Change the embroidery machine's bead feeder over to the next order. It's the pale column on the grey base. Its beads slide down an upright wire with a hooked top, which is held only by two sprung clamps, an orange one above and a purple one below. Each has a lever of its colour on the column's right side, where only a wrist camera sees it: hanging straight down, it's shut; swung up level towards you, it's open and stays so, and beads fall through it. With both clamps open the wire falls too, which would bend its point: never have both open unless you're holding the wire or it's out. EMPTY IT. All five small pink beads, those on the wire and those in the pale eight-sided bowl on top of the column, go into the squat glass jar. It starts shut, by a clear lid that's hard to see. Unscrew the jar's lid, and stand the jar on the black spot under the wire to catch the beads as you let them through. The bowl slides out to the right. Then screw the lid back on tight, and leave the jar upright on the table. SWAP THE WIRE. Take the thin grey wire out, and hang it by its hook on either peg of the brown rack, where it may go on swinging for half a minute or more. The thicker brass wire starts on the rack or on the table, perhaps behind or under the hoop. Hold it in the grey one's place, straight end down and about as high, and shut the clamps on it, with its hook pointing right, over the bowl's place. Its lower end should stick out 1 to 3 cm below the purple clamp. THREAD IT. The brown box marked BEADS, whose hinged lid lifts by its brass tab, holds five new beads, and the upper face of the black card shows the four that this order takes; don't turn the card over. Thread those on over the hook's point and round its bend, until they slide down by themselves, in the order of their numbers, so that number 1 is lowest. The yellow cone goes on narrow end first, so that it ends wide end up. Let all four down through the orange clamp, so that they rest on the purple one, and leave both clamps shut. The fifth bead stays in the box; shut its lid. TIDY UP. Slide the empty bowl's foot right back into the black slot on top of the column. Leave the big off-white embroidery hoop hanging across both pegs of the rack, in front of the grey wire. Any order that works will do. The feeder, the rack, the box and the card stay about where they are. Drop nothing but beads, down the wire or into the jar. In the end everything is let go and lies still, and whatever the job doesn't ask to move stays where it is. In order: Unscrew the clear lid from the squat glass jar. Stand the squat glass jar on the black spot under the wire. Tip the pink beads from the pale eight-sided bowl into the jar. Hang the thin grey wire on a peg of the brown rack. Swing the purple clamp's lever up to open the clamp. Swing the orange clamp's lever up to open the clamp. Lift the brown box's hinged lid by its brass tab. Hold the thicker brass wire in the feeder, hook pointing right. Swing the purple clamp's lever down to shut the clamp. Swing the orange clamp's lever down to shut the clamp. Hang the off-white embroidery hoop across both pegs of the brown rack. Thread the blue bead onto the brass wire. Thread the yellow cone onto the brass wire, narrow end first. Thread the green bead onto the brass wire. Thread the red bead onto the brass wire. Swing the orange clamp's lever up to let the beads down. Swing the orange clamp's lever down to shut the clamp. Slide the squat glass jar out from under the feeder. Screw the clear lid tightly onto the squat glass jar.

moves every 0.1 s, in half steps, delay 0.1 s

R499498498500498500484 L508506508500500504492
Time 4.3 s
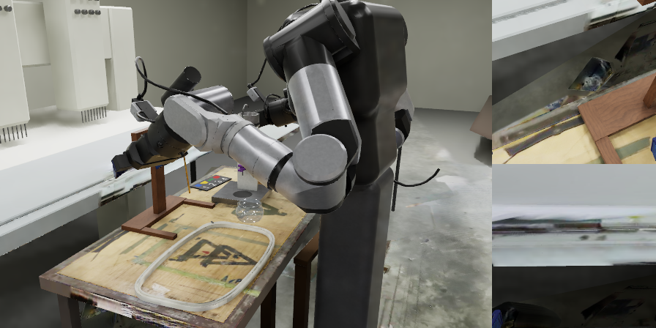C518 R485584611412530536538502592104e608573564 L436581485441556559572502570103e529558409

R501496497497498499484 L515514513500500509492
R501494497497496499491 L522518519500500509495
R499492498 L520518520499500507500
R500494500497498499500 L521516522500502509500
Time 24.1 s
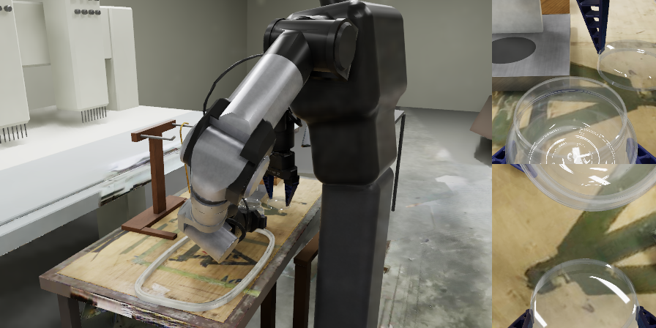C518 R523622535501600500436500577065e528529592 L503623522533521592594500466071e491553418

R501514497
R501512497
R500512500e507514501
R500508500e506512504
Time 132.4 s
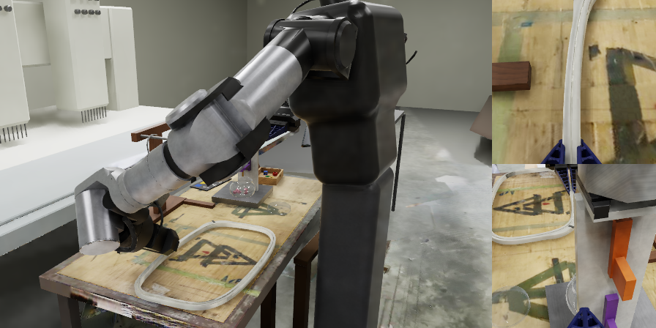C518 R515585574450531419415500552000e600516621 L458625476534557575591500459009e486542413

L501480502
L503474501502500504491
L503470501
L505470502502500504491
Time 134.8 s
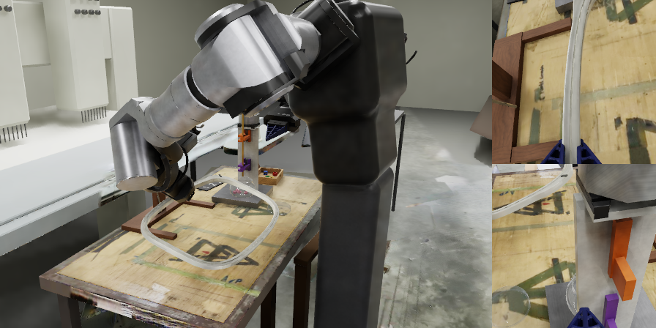C518 R515585574450531419415500552000e600516621 L463592481515554583585535461009e500513396

L508470508507500510491
L508470508505500511491
L507478506504500509491
L505478506504500509491
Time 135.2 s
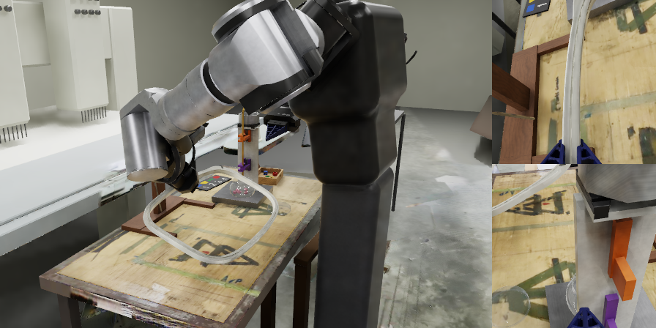C518 R515585574450531419415500552000e600516621 L464587482511552585582543463009e505512394

L504474509506500513491
L508472512506500515491
L508472512506500515491
L507474510506500515491
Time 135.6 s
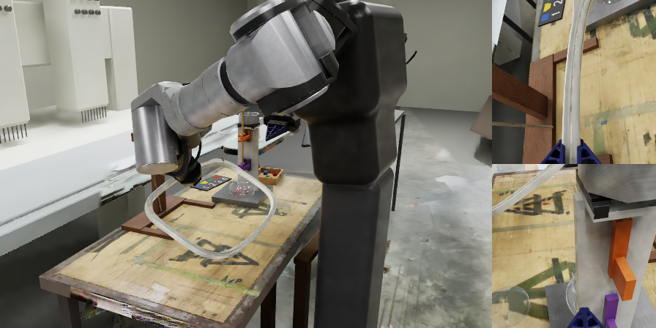C518 R515585574450531419415500552000e600516621 L465582484506550587578552465009e511512392

L506476513507500516491
L505476517508500518491
L504474520509500520491
L505480515507500516491
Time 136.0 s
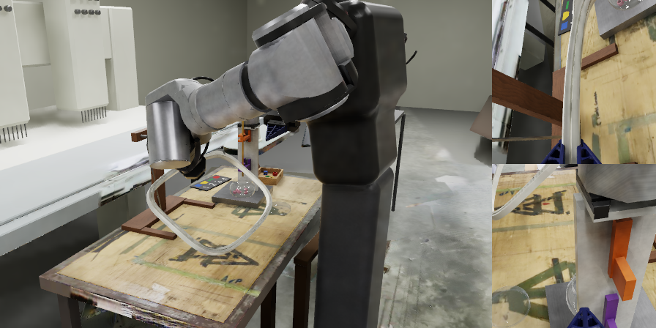C518 R515585574450531419415500552000e600516621 L466577486499545589571563469009e518514391

L504482518510500517491
L502482523510500522491
L504484524512500521491
L505482526512502521491
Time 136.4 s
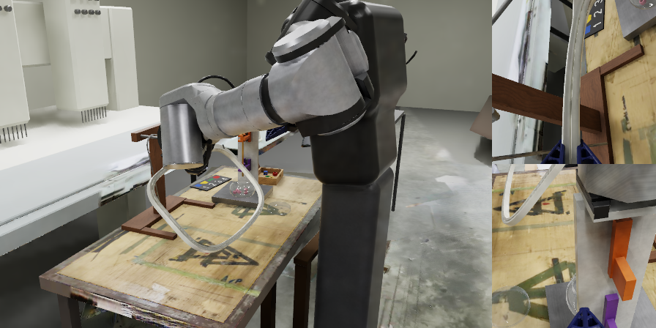C518 R515585574450531419415500552000e600516621 L466573490493539592561575473009e524519391

L503482527511500524491
L502482525511500524491
L504482524512500521491
L503482527512500523491
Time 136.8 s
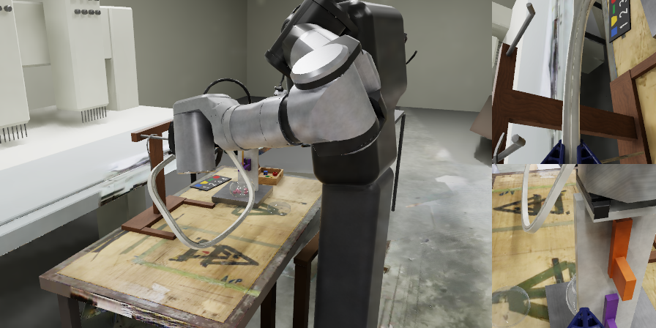C518 R515585574450531419415500552000e600516621 L466570494487530594547586479009e530526393

L505484526512500521491
L505482526512500521491
L503480527511500526491
L502482525512500523491
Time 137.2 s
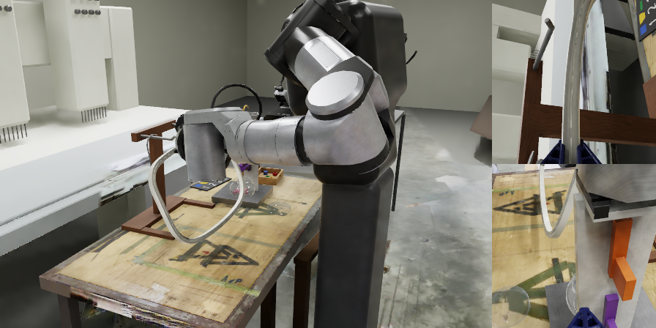C518 R515585574450531419415500552000e600516621 L466567499482521596532594486009e535535396

L504482524512502521491
L502482525511502524491
L502484525512500521491
L504484524511500519491
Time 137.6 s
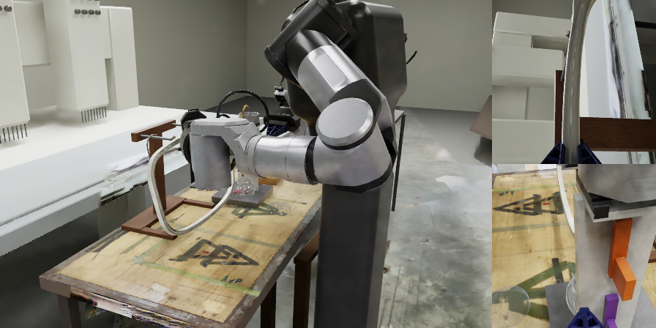C518 R515585574450531419415500552000e600516621 L467563503479510597515599493009e539544401

L505484526511500519491
L504482529511500519491
L504488518506502513491
L504494514
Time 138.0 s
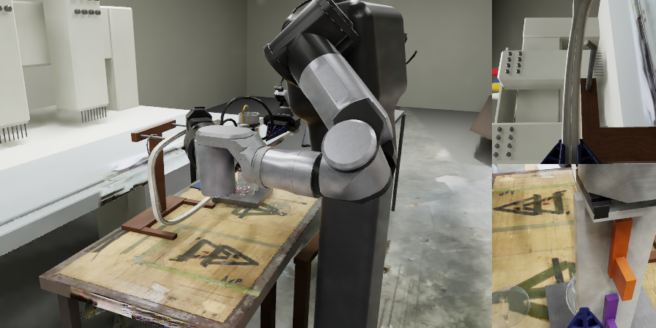C518 R515585574450531419415500552000e600516621 L467560508478501598501600500009e542551406

L504498514
L505494515
L506494513
L506494513
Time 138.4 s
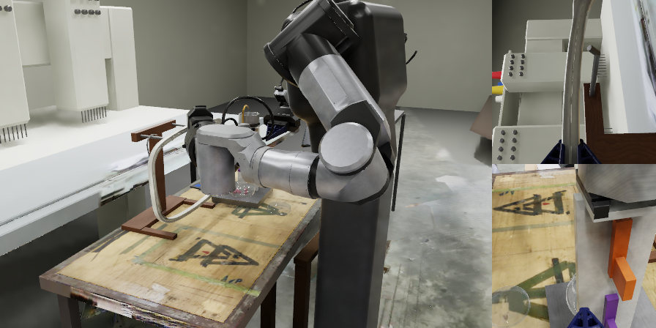C518 R515585574450531419415500552000e600516621 L467559510479500598500600500009e541552407

L504496514
L504496514
L506496513
L506494513503500501491
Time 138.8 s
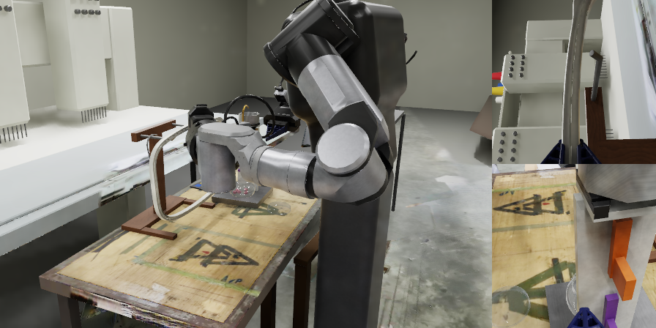C518 R515585574450531419415500552000e600516621 L468559512479500598500600500009e540552407

L506494513
L506494513
L504494514
L504496514
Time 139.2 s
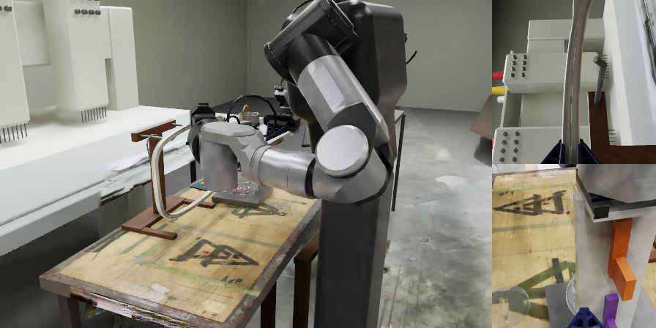C518 R515585574450531419415500552000e600516621 L468559514478499598500600501009e540553407

L505496511
L505496506
L504496505
L502498504
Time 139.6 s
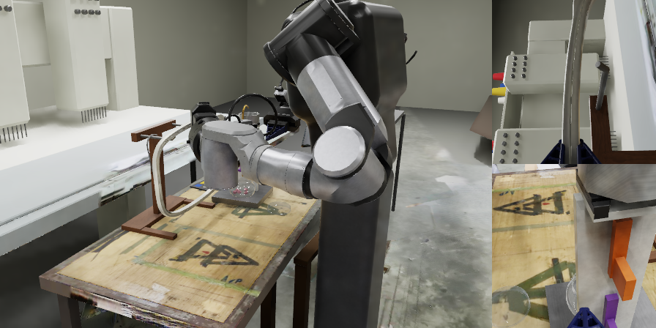C518 R515585574450531419415500552000e600516621 L468558515478499598500600501009e540553407

hold
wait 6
L490500502502502499491
L479500507505502496491
L475502507505502496491
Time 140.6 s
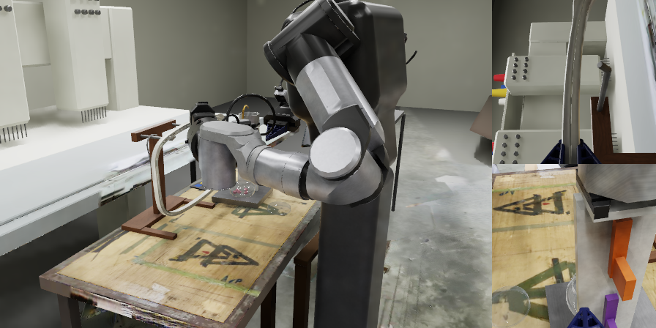C518 R515585574450531419415500552000e600516621 L467558516479498598501600502009e538554407

L485502505
L487500506
L485500506
L484500507
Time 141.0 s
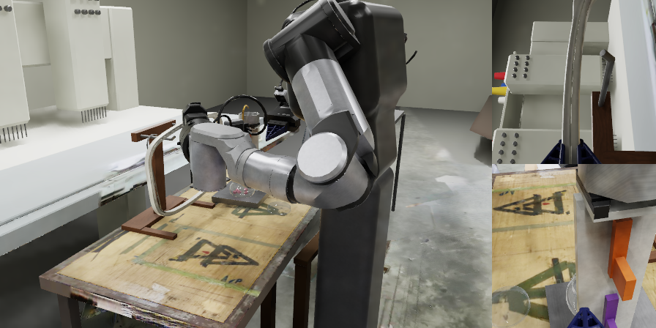C518 R515585574450531419415500552000e600516621 L464558517480497598502600503009e533556408

L485500506
L485500506
L486500504
L489500505
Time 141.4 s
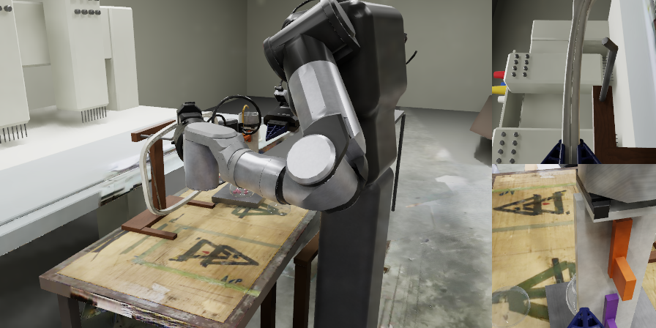C518 R515585574450531419415500552000e600516621 L461558518480497598502600503009e530557409

L493500503
L495504502
L496508502
L498510501
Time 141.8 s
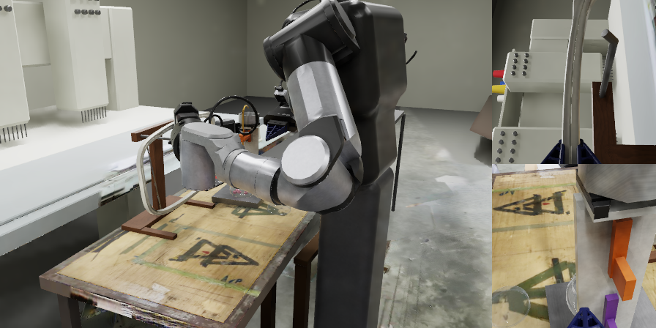C518 R515585574450531419415500552000e600516621 L459559519480497598502600503009e528557409

L498510501
L498508501
L500508500
L500508500
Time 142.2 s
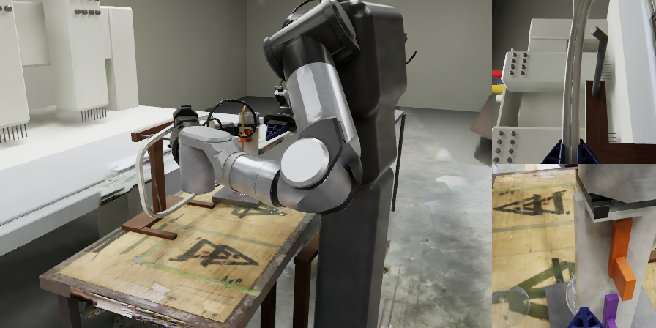C518 R515585574450531419415500552000e600516621 L458561519480497598502600503009e528558410

L500510500
L501508502
L503508501
L502506499
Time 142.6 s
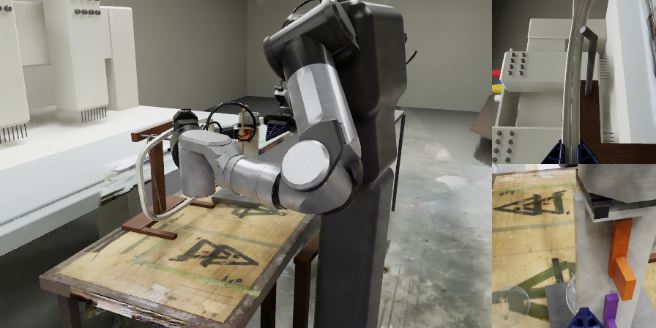C518 R515585574450531419415500552000e600516621 L458562519480497598502600503009e529559411

L500504500
hold
hold
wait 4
L502502499500500500540
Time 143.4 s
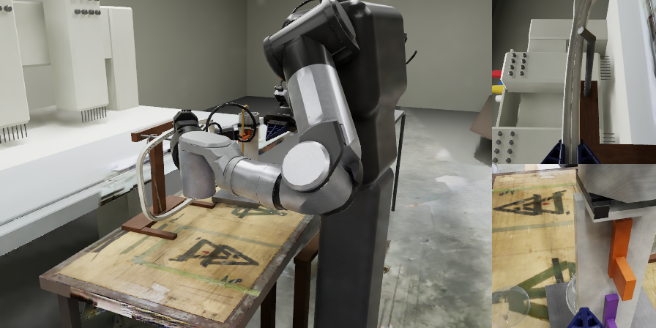C518 R515585574450531419415500552000e600516621 L458563519480497598502600504009e529559411

L502502499500500500540
L500500500500500500540
L500498500500500500540
L501498488500500500540
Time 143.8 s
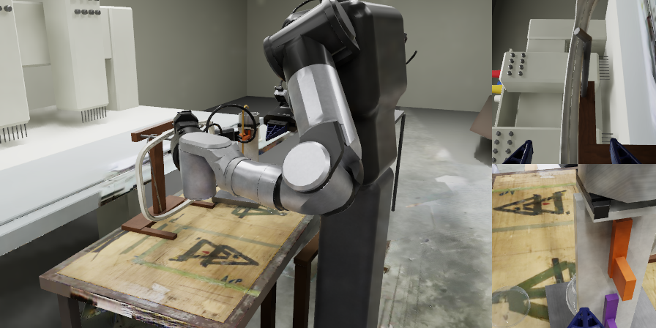C518 R515585574450531419415500552000e600516621 L459563519480497598502600503058e529560411

L504498479500500500530
L503498472501498502514
L504498470
L503498468
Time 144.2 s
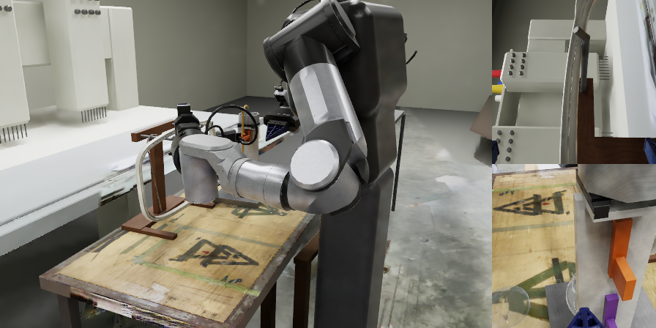C518 R515585574450531419415500552000e600516621 L460564515480497598502600504095e532559411

L501498469
L503496472
L508504479500500496500
L512514484499502494500
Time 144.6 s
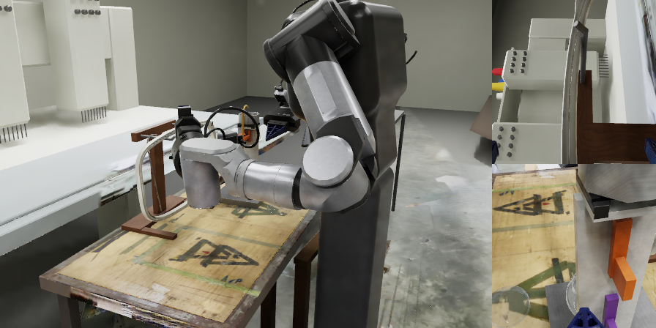C518 R515585574450531419415500552000e600516621 L461564510480497598503600504095e536557410

L514518483499500494500
L514516483499500494500
L513514485499500494500
L513516494499500492500
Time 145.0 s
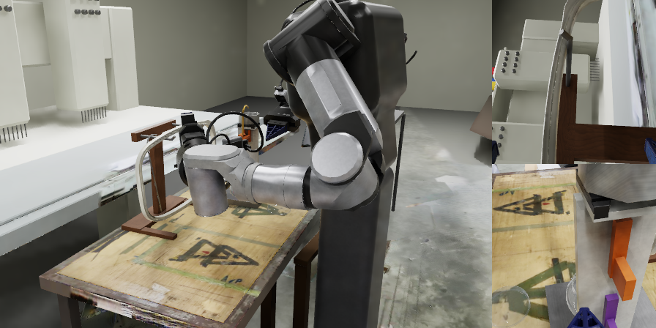C518 R515585574450531419415500552000e600516621 L464568507481498598508600503095e539556409

L514518502500502489500
L517522508500502489500
L516522506499502492500
L516520506498502490500
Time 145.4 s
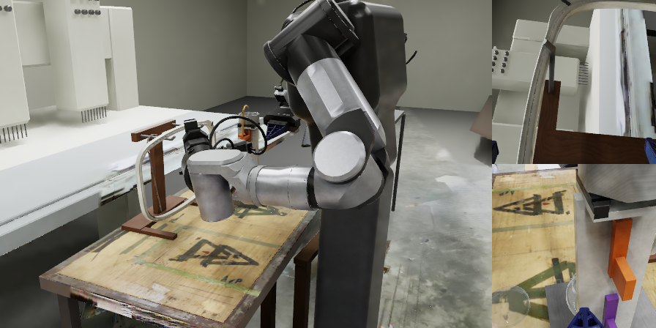C518 R515585574450531419415500552000e600516621 L467572508482500598515599502095e540555409

L516520506500500489500
L518522507500500491500
L513518505499502492500
L512516508499502492500
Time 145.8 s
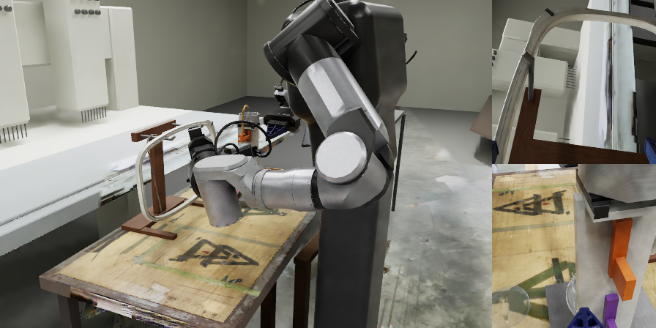C518 R515585574450531419415500552000e600516621 L471577509483502598522598502095e541555409

L513516510499500492500
L516518512500500489500
L518518512498502490500
L516518512499502492500
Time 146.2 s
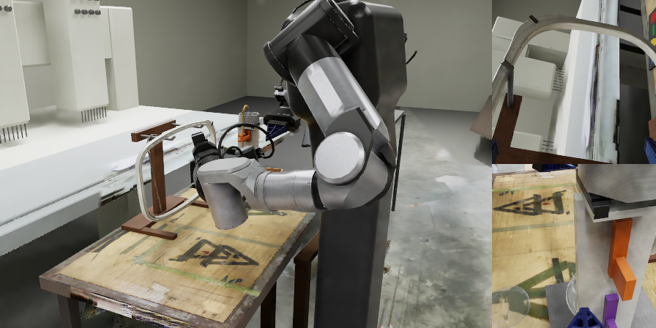C518 R515585574450531419415500552000e600516621 L474581511484505599529596500095e541555409

L516518511499502492500
L516518511500502489500
L511514510499500492500
L513512514499500492500
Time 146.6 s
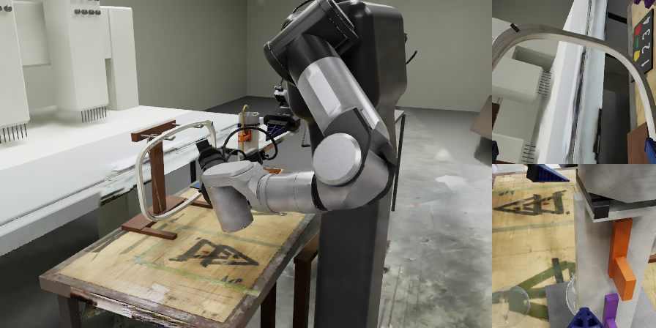C518 R515585574450531419415500552000e600516621 L477585513486507599536593499095e541555409

L514510518499502492500
L515512519500502489500
L515512519500502489500
L514514518498502490500
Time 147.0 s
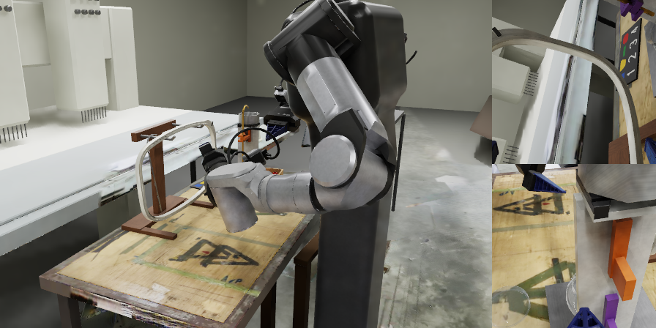C518 R515585574450531419415500552000e600516621 L481589516487509599543590497095e540555409

L514514518498502490500
L514510518499502492500
L513510518500502489500
L513510518500502485500
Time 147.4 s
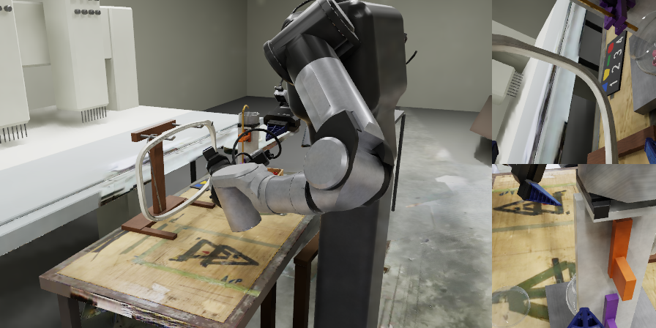C518 R515585574450531419415500552000e600516621 L484592520489512599550587495095e538556409

L513512518497500484500
L513514520497500484500
L512506517500502489500
L512508517499502483500
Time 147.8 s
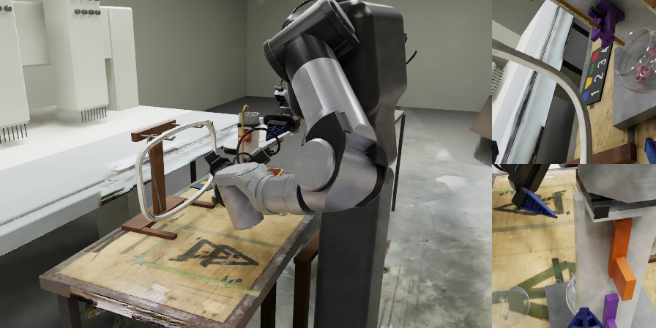C518 R515585574450531419415500552000e600516621 L487595523491515599559580494095e535556409

L510514517499502472500
L509510516499502478500
L505506511498500477500
L505506511498500466500
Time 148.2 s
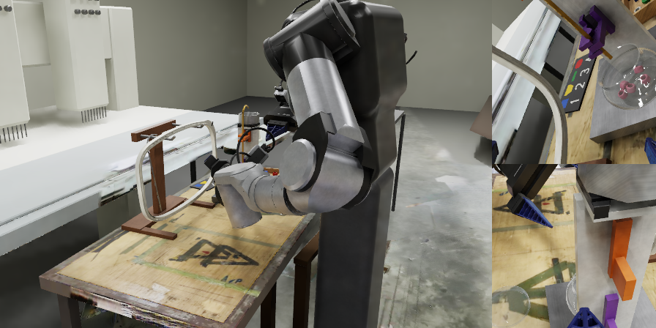C518 R515585574450531419415500552000e600516621 L489598526495517598572569492095e529556408

L503502512499500463500
L502502510500500465500
L504504509498500466500
L503506512497498464500
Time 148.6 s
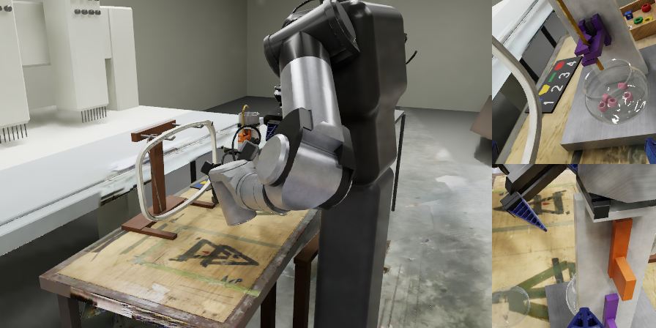C518 R515585574450531419415500552000e600516621 L490600528499519598588546492095e521555407

L507506516499498468500
L510506517499498472500
L508504514500498476500
L506502515501498482500
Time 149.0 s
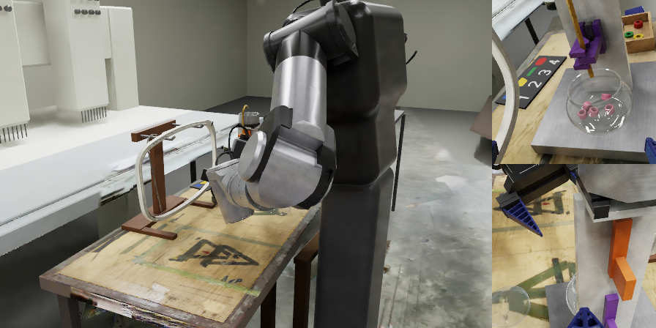C518 R515585574450531419415500552000e600516621 L492601531502521598597524493095e514554408

L506502515499498487500
L506502513500498489500
L507500510500500491500
L505500511500500491500
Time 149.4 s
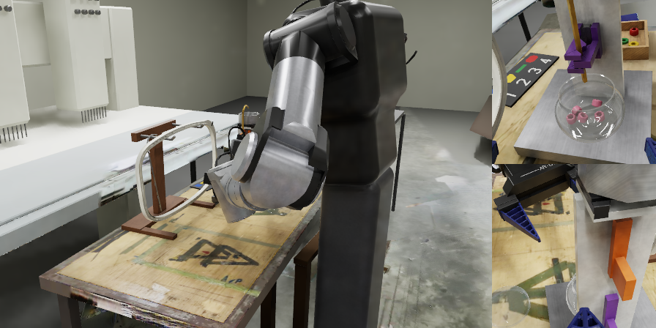C518 R515585574450531419415500552000e600516621 L493603533503521598599515494095e512555409

L502500510501498493500
L504500509501498493500
L504500509500498491500
L501498506
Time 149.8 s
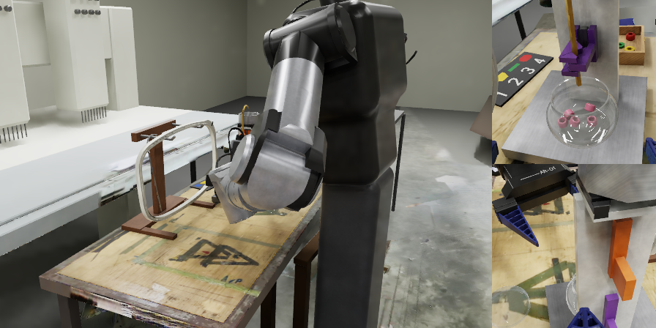C518 R515585574450531419415500552000e600516621 L495603535504521598599509494095e511556410

L501498506
L501500506500498496500
L503500507499498494500
L504500509499498494500
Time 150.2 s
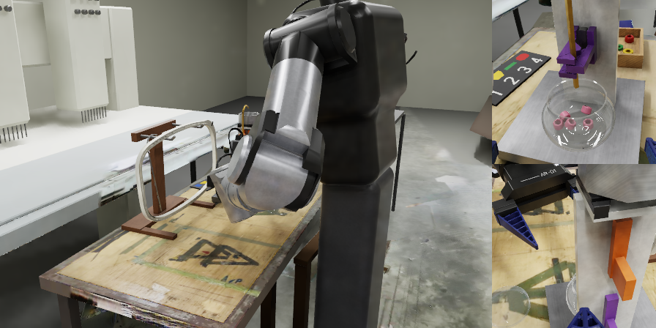C518 R515585574450531419415500552000e600516621 L495604536504521598600505495095e510556411

L504498509500500496500
L504498509502500495500
L502500510501498493500
L501498508
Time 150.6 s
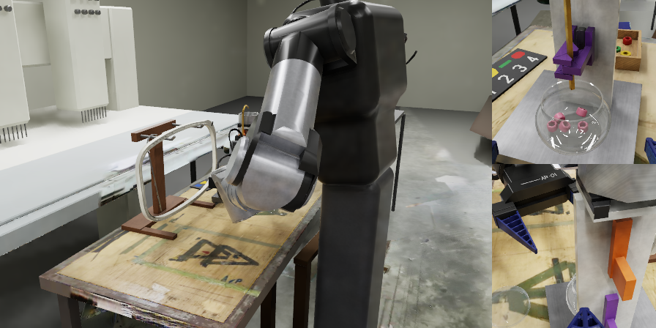C518 R515585574450531419415500552000e600516621 L496605538504521598600501496095e509557412

L499496503
L498496501
L498496501
L498496501
L498496501
L498496501
L498496501
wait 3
R501506508504498498520
R503512516510496498520
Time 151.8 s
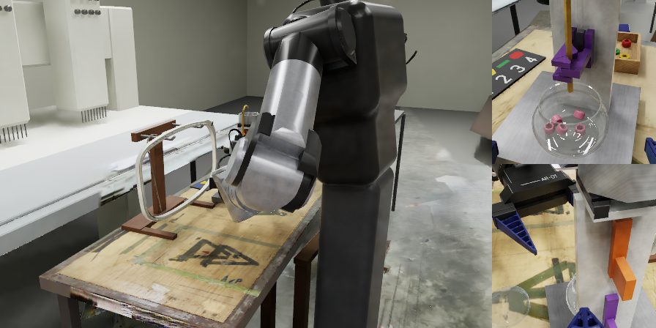C518 R515585574451532419415500552003e600516621 L497604538504521598600500496095e509557412

R504528538520492496514
R505540555525490493500
R499524538516496497500
R500524535516494497500
